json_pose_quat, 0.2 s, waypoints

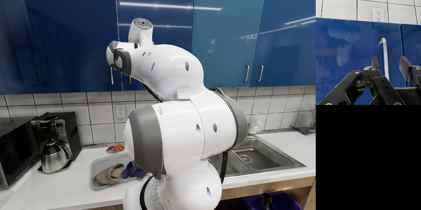R 502 79 685, 81 13 -57, -16 99 0, 39. Camera -364 86 751, 94 -17 -28, -18 -98 0
{"arm": {"position": [0.502, 0.079, 0.685], "rotation": [0.463, -0.072, 0.883, 0.035], "gripper": 0.039}}

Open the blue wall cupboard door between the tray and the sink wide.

{"arm": {"position": [0.544, 0.087, 0.677], "rotation": [0.462, -0.071, 0.883, 0.035], "gripper": 0.032}}
